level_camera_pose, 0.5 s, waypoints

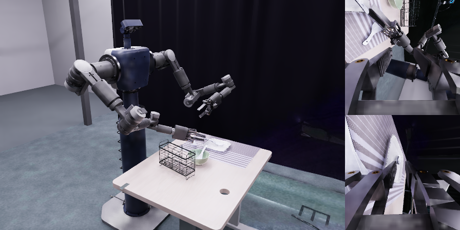R 193 721 1541, 96 27 7, 27 -96 -3, 19. L 184 590 1657, -72 37 -59, -25 -93 -27, 48. Camera 781, 0 34 94, 100 0 0
R548680635596527507527404497019 L546647664428537441475407473048

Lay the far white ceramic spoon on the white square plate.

R543656635596527507527404497075 L546647664428537441475407473050
